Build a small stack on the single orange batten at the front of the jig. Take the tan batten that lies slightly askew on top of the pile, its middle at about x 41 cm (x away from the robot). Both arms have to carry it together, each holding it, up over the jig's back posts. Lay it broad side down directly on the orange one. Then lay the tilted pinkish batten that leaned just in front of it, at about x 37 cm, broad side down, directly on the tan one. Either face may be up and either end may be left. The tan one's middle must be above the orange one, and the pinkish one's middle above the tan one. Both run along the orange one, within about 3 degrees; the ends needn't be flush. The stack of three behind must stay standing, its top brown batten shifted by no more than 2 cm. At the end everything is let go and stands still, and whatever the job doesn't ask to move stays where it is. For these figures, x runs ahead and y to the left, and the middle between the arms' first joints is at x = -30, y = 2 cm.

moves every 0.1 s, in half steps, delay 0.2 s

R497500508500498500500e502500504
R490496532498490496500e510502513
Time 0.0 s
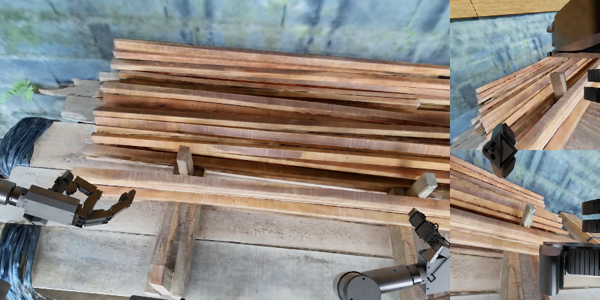C559 R629693312510538592407472522124e599691222 L417687339512535593599501487129e371674269

R479496561495478493500e519502524
R467494587493468491500e529502535
R453494607490462487500e536502548
R442496620488456481500e544498559
R433498627485450478500e553494566
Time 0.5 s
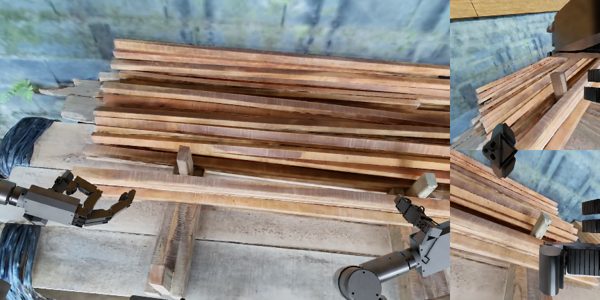C559 R621693329492543590403478502124e605690229 L417687339512535593599501487129e371674269

R428502630483446474500e557488571
R429508626480446470500e562480577
R435508621480448468500e565470583
R445514610477450465500e565460583
R462518599475452465500e568450580
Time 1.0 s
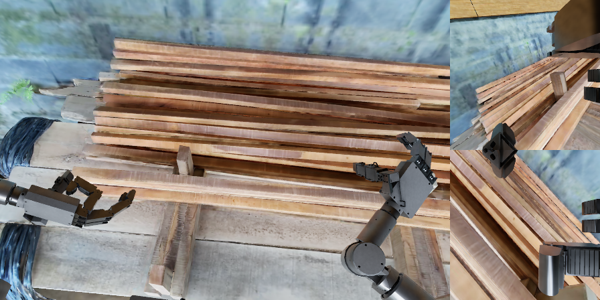C559 R602696363464564568410497456124e620686248 L417687339512535593599501487129e371674269

R481518589475456465500e568442576
R504516578475462465500e565434570
R523510568478466468500e562430563
R539502558478472472500e559426555
R550494548479476474500e554424548
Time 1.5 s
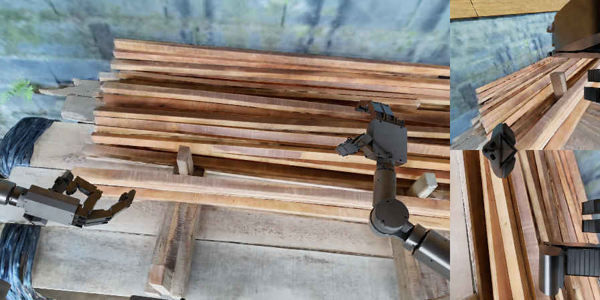C559 R598702385468588536436507424124e637671267 L417687339512535593599501487129e371674269

R558478543483480478500e549424538
R563474534486486484500e544430529
R560468527488488487500e537436522
R555466519491490489500e532444514
R544468515493492493500e525454509
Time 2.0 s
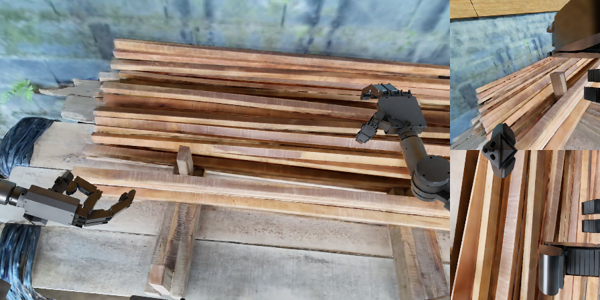C559 R613699395480597515451504413124e649653277 L417687339512535593599501487129e371674269

R533474510496496497500e517466506
R519482506e510480503
R506490503e504492501
R500494502
R500496502
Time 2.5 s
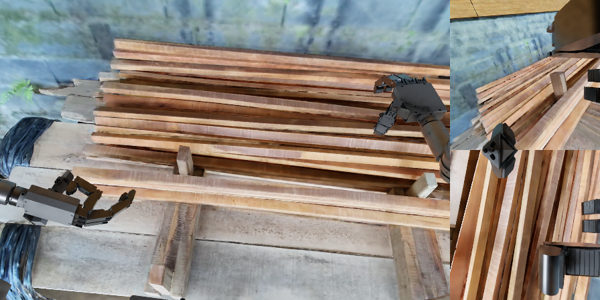C559 R620695396483598510454501411124e654645278 L417687339512535593599501487129e371674269

R502496504
R500494504
R500494502
hold
hold
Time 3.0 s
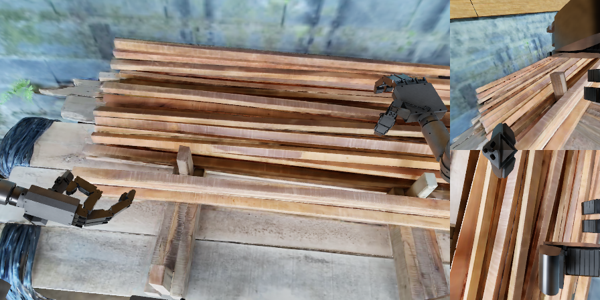C559 R620695397483598510454501411124e654644279 L417687339512535593599501487129e371674270

L499500506500496500500e502500502
L495504523496488499500e505502505
L490508546492478497500e509504511
L482510567490466497500e516506514
L476512584487456496500e522508517
L470516595483450492500e527508523
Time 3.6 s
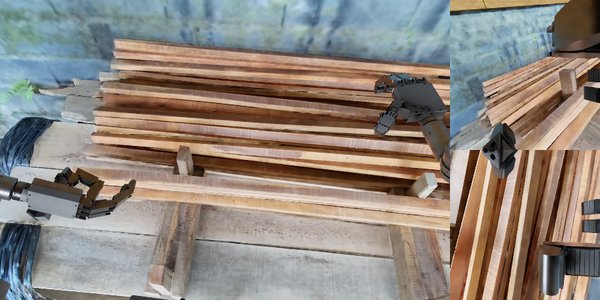C559 R620695397483598510454502411124e654644279 L413689350493542590600499508129e374675272

L463520603480444488500e532506528
L457522606478438485500e536506530
L455526604475436481500e538504533
L454528600473434477500e541502537
L458530596473432475500e545498539
